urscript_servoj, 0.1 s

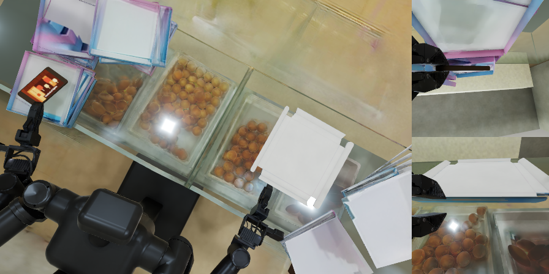R joints 44 -24 -35 -118 -129 13 -26, 340 -489 21, 81 -3 -58, -58 2 -81, 25. L joints 103 20 48 -152 148 -19 -22, 209 516 205, 91 35 -25, 27 -2 96, 10. Camera 363 -149 1325, 4 2 -100, 47 -88 0
servoj([0.7688, -0.4266, -0.6162, -2.0556, -2.2533, 0.2316, -0.4621]) # right
rq_move(194) # right
servoj([1.7911, 0.3557, 0.8436, -2.6572, 2.5883, -0.3315, -0.3868]) # left
rq_move(230) # left

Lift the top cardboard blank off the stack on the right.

servoj([1.8487, 0.3203, 0.9630, -2.6862, 2.6954, -0.3747, -0.3521]) # left
rq_move(255) # left
